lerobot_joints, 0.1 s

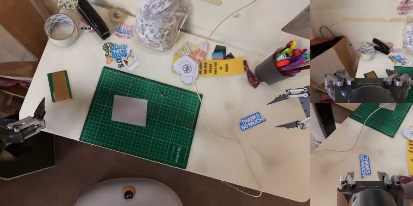R joints -24 26 -22 69 12 22 -87, 400 -398 57, -14 50 -85, 96 28 1, 62. L joints 94 -35 -23 -137 -64 31 -42, 431 231 157, 82 -9 -56, -13 -99 -3, 102. Camera 303 2 700, 20 -11 -97, -2 -99 11
{"right_j1.pos": -24.3, "right_j2.pos": 25.6, "right_j3.pos": -22.1, "right_j4.pos": 69.4, "right_j5.pos": 12.4, "right_j6.pos": 22.3, "right_j7.pos": -87.5, "right_grip.pos": 61, "left_j1.pos": 93.8, "left_j2.pos": -35.1, "left_j3.pos": -23.1, "left_j4.pos": -137.3, "left_j5.pos": -63.9, "left_j6.pos": 30.7, "left_j7.pos": -42.3, "left_grip.pos": 100}

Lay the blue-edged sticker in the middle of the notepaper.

{"right_j1.pos": -19.7, "right_j2.pos": 26.6, "right_j3.pos": -28.2, "right_j4.pos": 67.9, "right_j5.pos": 12.5, "right_j6.pos": 24.8, "right_j7.pos": -87.5, "right_grip.pos": 60, "left_j1.pos": 93.8, "left_j2.pos": -35.1, "left_j3.pos": -23.1, "left_j4.pos": -137.3, "left_j5.pos": -63.9, "left_j6.pos": 30.7, "left_j7.pos": -42.3, "left_grip.pos": 100}
